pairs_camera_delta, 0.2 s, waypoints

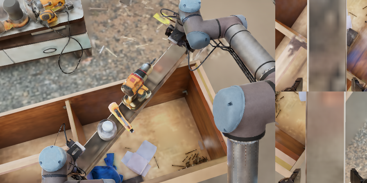R 189 -205 1369, 0 38 93, -78 -58 23, 87. L -251 310 1160, 0 37 93, 78 58 -23, 87. Camera 1641, 0 -42 -91

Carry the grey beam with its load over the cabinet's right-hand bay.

R: position x=+1 y=+8 z=+22 rotation rx=+0.0 ry=+0.1 rz=+0.1 | L: position x=+1 y=+8 z=+22 rotation rx=+0.0 ry=+0.1 rz=+0.0
